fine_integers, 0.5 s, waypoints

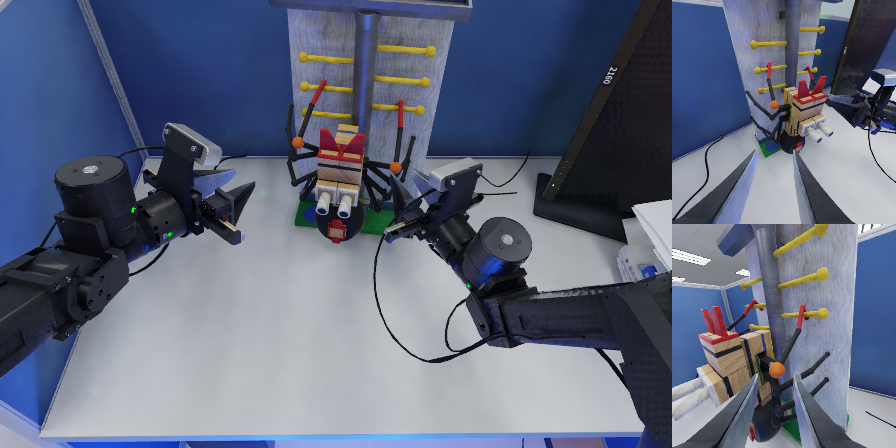R 491 -122 227, 86 48 16, 50 -86 -13, 36. L 435 112 280, 73 -64 -21, -66 -75 0, 36. Camera -2 2 703, 65 -3 -76, -3 -100 1
49104,-12201,22691,-17385,-3348,-19839,3629,43451,11233,27980,20130,-7549,16229,3585

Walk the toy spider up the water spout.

50631,-11430,22871,-17406,-3416,-19899,3606,43453,11232,27994,20136,-7549,16220,3622
